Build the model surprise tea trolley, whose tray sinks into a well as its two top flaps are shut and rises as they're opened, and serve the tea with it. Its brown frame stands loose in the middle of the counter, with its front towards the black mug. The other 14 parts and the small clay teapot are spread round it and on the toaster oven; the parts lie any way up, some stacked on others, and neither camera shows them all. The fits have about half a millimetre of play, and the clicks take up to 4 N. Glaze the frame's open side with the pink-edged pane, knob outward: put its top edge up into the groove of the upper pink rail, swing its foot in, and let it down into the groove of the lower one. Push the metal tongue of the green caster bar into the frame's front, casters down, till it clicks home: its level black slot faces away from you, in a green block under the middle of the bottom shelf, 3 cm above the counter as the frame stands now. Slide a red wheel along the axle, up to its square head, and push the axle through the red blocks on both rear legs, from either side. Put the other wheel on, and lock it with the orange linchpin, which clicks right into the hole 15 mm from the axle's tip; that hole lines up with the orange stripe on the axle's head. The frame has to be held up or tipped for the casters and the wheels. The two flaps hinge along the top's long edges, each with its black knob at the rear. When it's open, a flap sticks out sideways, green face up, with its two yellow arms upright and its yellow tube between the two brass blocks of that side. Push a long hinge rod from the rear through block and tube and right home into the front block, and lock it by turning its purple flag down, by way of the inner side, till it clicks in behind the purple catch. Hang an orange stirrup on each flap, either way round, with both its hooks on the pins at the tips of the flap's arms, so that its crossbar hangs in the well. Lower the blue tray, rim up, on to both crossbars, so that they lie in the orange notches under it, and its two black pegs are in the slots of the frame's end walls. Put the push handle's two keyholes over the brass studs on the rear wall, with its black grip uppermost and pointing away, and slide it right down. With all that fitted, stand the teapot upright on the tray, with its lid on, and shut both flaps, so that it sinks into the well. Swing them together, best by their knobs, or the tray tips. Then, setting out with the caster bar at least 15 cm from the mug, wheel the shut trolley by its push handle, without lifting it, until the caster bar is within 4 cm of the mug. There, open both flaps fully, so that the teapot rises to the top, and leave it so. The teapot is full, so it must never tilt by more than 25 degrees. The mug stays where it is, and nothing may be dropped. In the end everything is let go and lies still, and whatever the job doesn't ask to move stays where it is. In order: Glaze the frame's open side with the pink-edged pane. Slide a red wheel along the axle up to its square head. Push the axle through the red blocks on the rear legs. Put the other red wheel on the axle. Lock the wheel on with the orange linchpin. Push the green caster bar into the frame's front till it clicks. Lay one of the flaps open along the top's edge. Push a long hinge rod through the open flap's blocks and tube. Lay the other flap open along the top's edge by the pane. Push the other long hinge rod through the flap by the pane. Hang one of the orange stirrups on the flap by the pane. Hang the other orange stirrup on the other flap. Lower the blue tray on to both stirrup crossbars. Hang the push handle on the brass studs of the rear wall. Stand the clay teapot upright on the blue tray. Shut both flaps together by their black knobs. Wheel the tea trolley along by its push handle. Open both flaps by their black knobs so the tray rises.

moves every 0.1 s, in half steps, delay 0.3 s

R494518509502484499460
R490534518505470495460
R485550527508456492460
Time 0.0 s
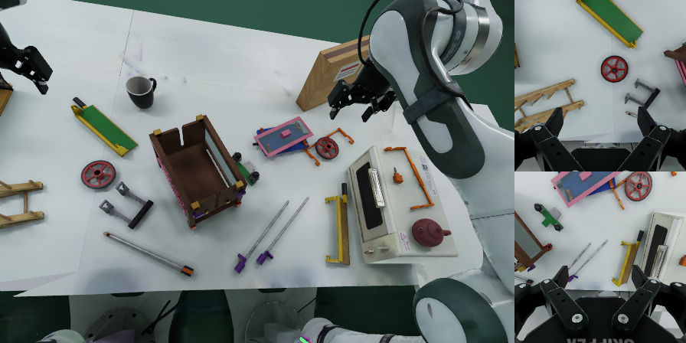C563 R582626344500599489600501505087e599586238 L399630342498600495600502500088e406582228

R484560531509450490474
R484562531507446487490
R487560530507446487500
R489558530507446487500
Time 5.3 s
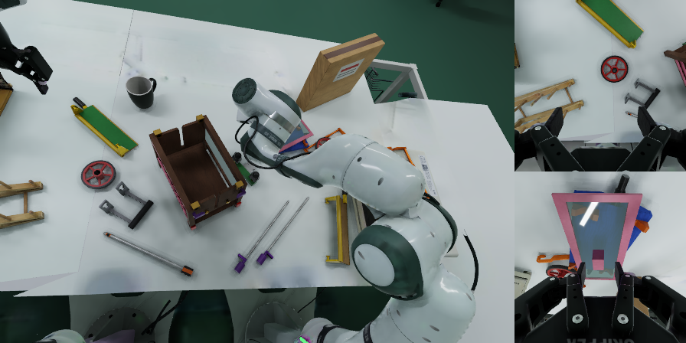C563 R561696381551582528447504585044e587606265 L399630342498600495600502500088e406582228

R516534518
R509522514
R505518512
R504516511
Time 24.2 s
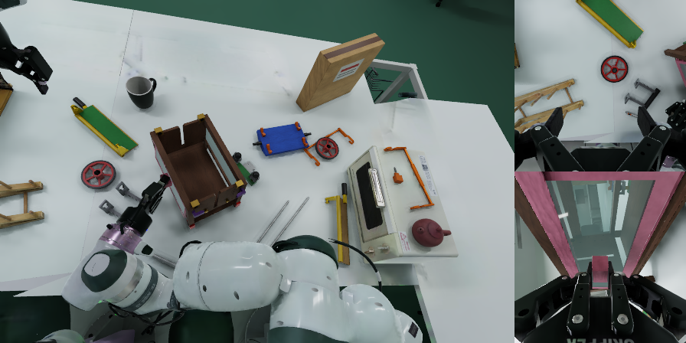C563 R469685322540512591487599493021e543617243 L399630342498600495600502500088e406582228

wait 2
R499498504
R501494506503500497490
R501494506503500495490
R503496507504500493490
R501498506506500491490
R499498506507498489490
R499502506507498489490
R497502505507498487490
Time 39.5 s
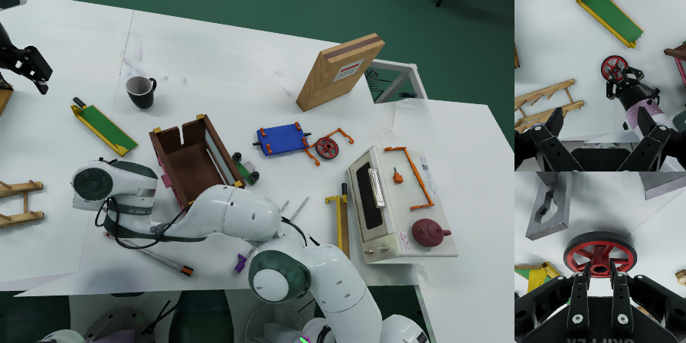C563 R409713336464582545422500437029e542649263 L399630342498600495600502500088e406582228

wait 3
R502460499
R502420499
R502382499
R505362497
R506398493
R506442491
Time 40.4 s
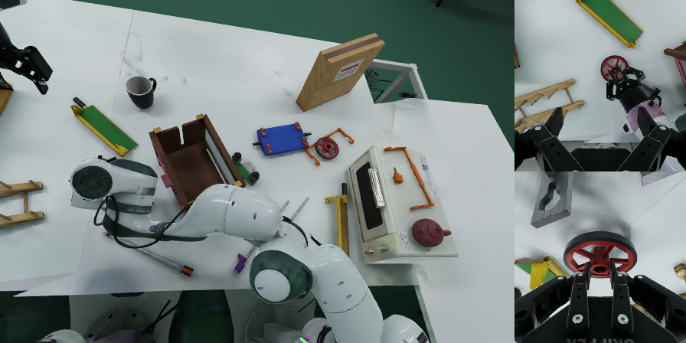C563 R409706337463581545422500437029e542646263 L399630342498600495600502500088e406582228

R504482493
R504506493497496497490
R501508494497496497490
R501504496
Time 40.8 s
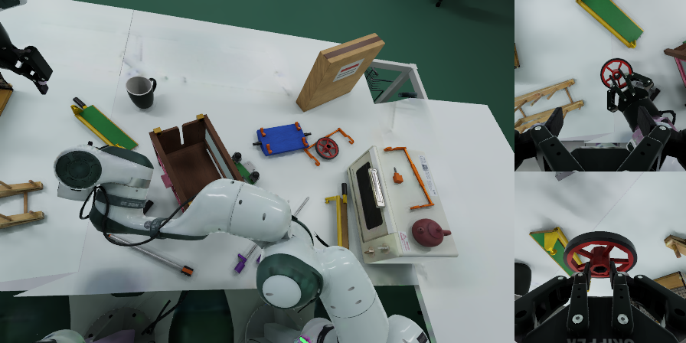C563 R409693337464581546422500438029e543640261 L399630342498600495600502500088e406582228

hold
hold
hold
R498504500
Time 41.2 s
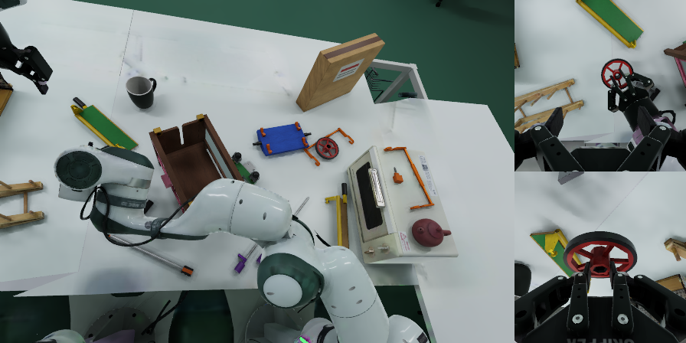C563 R410693336464581546423501437029e544640262 L399630342498600495600502500088e406582228

R498504501
R499504504
R499500504
R497498503
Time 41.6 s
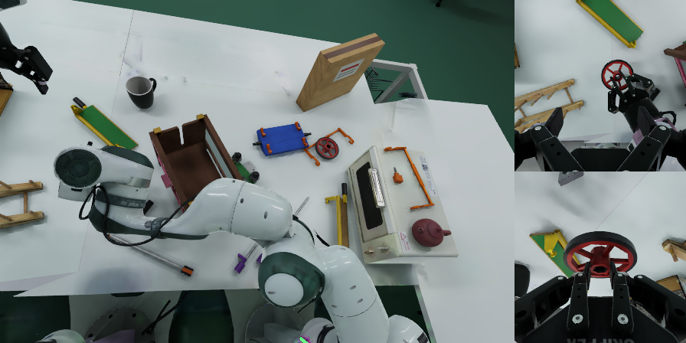C563 R410693335464582544423501436029e544640262 L399630342498600495600502500088e406582228

R497496503
R498498501
hold
hold
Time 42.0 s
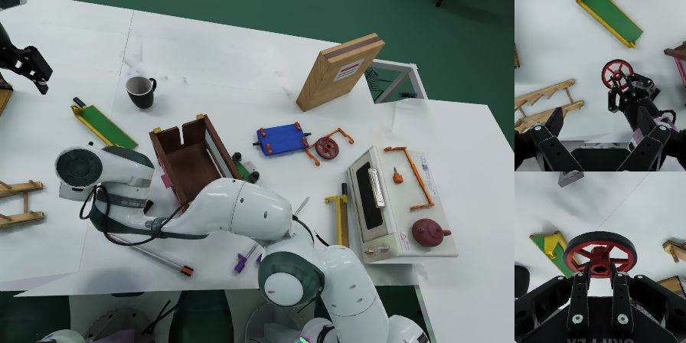C563 R410694336464582544423501436029e544640262 L399630342498600495600502500088e406582228

hold
R498472500493512511490 L500500500500500500460
R500444500487522522490 L500500500500500500460
R504420499479532530490 L500500500500500500460
R515406499478536534490 L500500500500500500477
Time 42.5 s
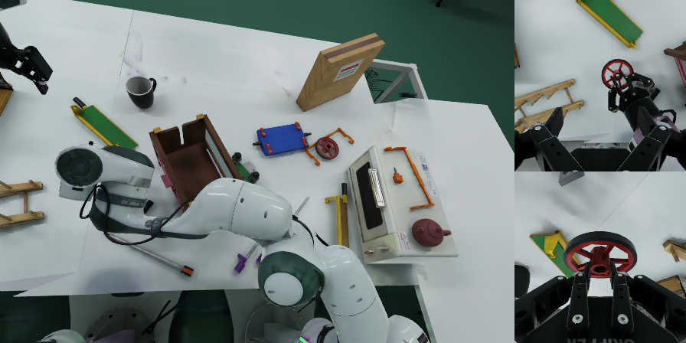C563 R410693336464582544423500437029e544640262 L399630342498600495600502500087e406582228

R523400497476538533490 L500500500500500500492
R532404495476538533490
R540410489474538531490
R546416486472538530490
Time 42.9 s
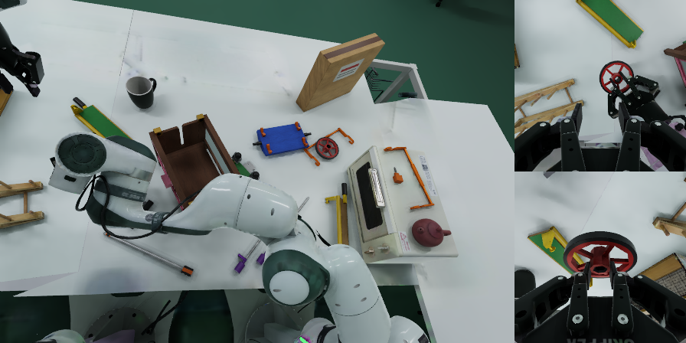C563 R409681337457581541416481450029e546636263 L399630342498600495600502500047e406582228

R555422484470538530490
R563426484470538530490
R572432484471538528490
R578438484471538526490
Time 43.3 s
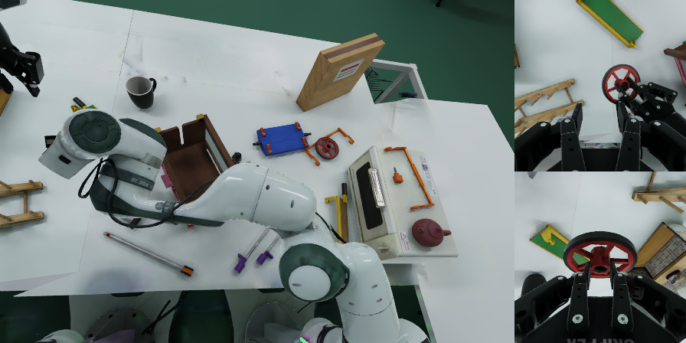C563 R413667337450579537414460469029e553629265 L399630342498600495600502500046e406582228

R576450481472534522490 L515486479500510500500
R575462479475532519490 L532472458502522500500
R571470480475528517490 L547458439501532502500
R569478479478528515490 L558458419501536502500
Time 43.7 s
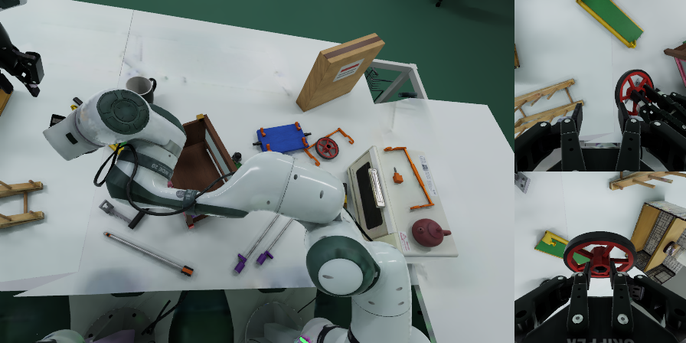C563 R419656337445576534417445488029e562621267 L399630342498600495600502499046e406582227

R568480481478526515490 L561466408501538502500
R570480482478526513490 L558476403500538502500
R558490483484522508490 L541490423500528502500
R559492483484522508490 L541496423500528502500
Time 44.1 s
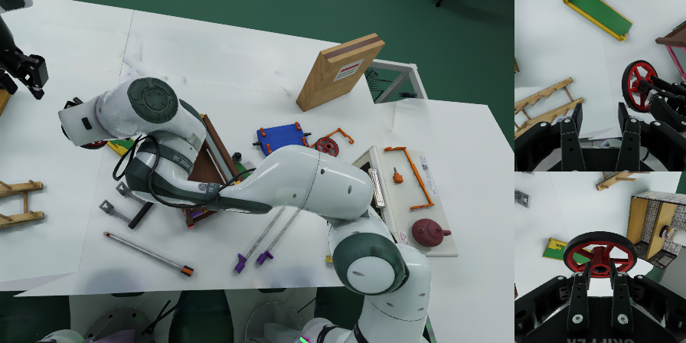C563 R426649337440574531423436505029e571614267 L406624336497600496599502486046e407581222

R559492483483524510490 L543500422500532502500
R566488483481524512490 L553500414500536502500
R559494487484522508490 L541502430500528502500
R562496488484522508490 L545502424500528502500
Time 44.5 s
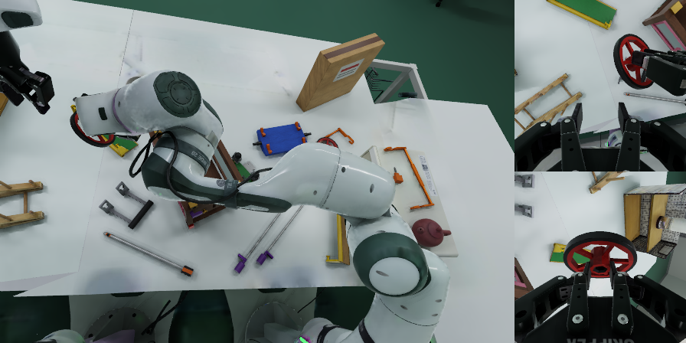C563 R433644336437572528430431520029e580610267 L414621325495600497595504470046e409579211

R563498486482522508490 L546504420500530500500
R567496485479524511490 L553506414498534500500
R559502487484522506490 L543506430498528500500
R561504486482522506490 L544508426500528500500
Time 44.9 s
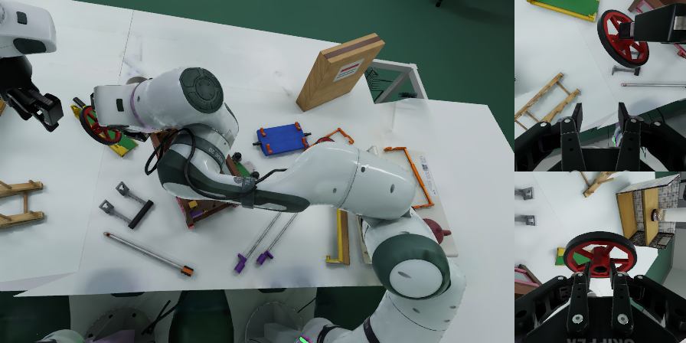C563 R439640335434570526437429531029e586606266 L421620316493600498590506457046e410579202

R563504484480522508490 L547510423500532502500
R567500485477524509490 L555514414498536501500
R558506489484522506490 L543512430498528500500
R560510490482522506490 L542514428500528500500
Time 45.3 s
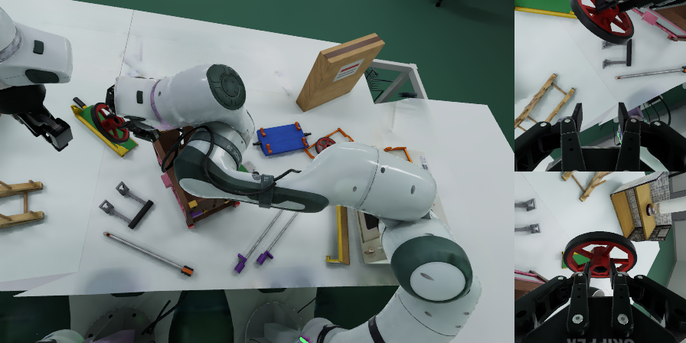C563 R445637335431569524444429543029e593604264 L428620307492600499583507445046e410579194

R561512486480524506490 L543516424498530500500
R567508485478524507490 L552520418498534501500
R556512489483522504490 L541518432498528501500
R558514489481522504490 L541520430500528502500
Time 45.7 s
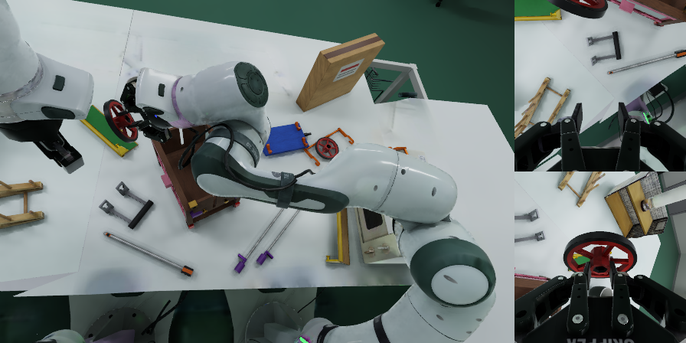C563 R452634335428566522452431554029e600602263 L436621297490600500574507434046e410581186

R559516487478522505490 L544524426498530500500
R563514486476524507490 L550528419498534501500
R552516490482522506490 L538524435498528500500
R554518490480522506490 L538528435500528502500
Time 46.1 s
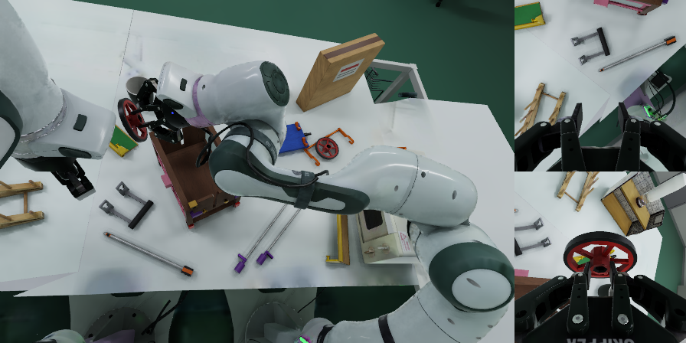C563 R459632334426565520460435564029e607601261 L443623288489599501564508424046e408582180

R554520488476522507490 L540534434498530501500
R560518488473522508490 L548540427498534501500
R548518489478518505490 L539532441500528500500
R550518487478518507490 L538538443500528500500
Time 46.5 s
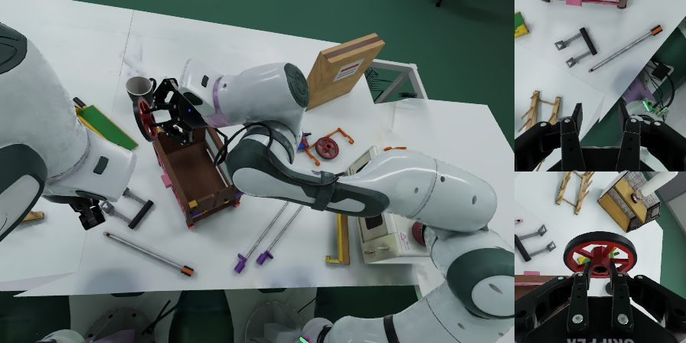C563 R465630334425563519467439572029e613600259 L449626280487599501555508417046e407584175

R551520485473518508490 L540542444500532500500
R557518485471520510490 L547552439500536500500
R546520486476516507490 L538542453502528499500
R546522486476516507490 L536548453502528499500
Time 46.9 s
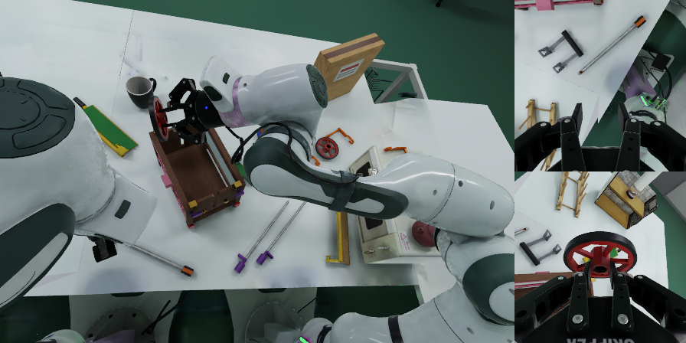C563 R473629334423561518476447581029e620600257 L456631270485599501541507409046e404586170

R549522485471516508490 L536554453500530498500
R556522482469518509490 L541564448500534500500
R545524484474516506490 L532552460500528500500
R547524482474516504490 L532558462500528500500
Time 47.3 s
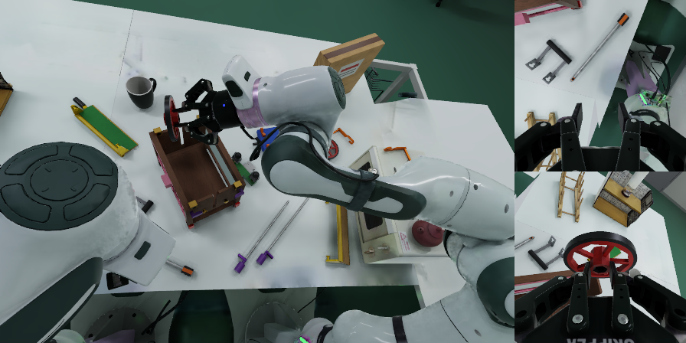C563 R480628334421559516484455588029e626601255 L462637262484599502528507404046e401588167

R550524481472516506490 L532566462500532500500
R556524480468516505490 L534576459500536500500
R545526482475514502490 L526562467500528498500
R548528481472514504490 L524566469500528500500
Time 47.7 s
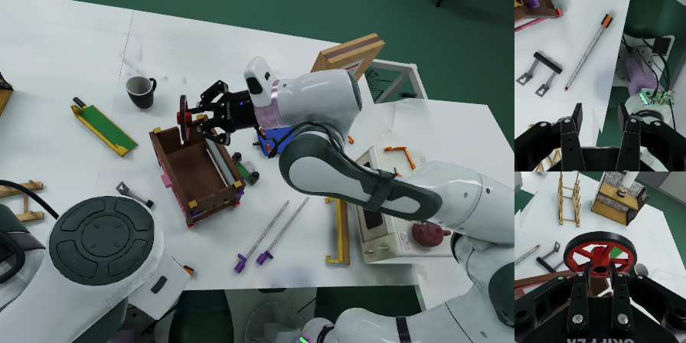C563 R486627334418556514491463593029e632603254 L466644256483598503516506401046e399589165

R548528479469514503490 L521572472500530500500
R555528478466514504490 L523586471498534500500
R544528480473512502490 L518570476498528500500
R546528480471512501490 L515574479498528500500
